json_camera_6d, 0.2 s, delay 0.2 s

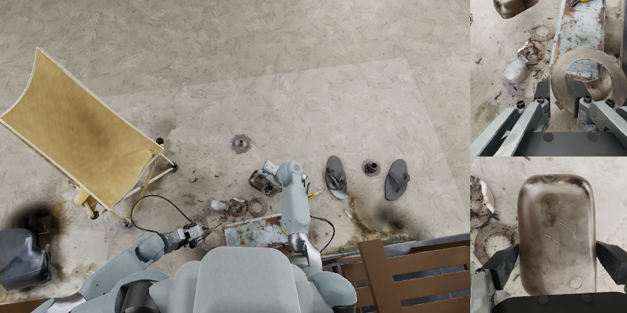R 145 129 1538, -23 23 95, 48 -82 31, 88. L -111 308 1332, 61 -1 80, 40 87 -30, 19. Camera 1561, 1 -33 -94
{"right": {"position": [0.145, 0.129, 1.538], "rotation": [-0.847, -0.527, -0.078, 0.481, -0.819, 0.312], "gripper": 0.088}, "left": {"position": [-0.111, 0.308, 1.332], "rotation": [0.690, -0.495, -0.528, 0.397, 0.869, -0.295], "gripper": 0.019}}

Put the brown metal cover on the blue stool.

{"right": {"position": [0.146, 0.112, 1.503], "rotation": [-0.848, -0.524, -0.082, 0.481, -0.826, 0.294], "gripper": 0.047}, "left": {"position": [-0.111, 0.308, 1.332], "rotation": [0.690, -0.495, -0.529, 0.397, 0.869, -0.295], "gripper": 0.000}}
